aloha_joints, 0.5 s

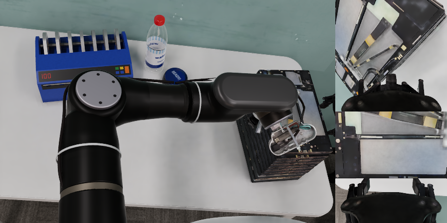R joints 130 70 -132 -95 24 17 73, 417 -349 215, 10 18 -98, 99 2 10, 70. L joints -91 4 97 -89 9 22 -53, 435 -176 210, 40 -39 -83, -49 68 -55, 0. Camera -4 206 932, 52 -15 -84, -7 -99 13
[-1.596, 0.072, 1.692, -1.550, 0.161, 0.387, -0.919, 0.00, 2.266, 1.215, -2.309, -1.658, 0.414, 0.291, 1.278, 1.00]

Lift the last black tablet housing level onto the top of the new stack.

[-1.570, 0.068, 1.711, -1.565, 0.182, 0.394, -0.880, 0.00, 2.238, 1.225, -2.317, -1.653, 0.419, 0.246, 1.257, 1.00]
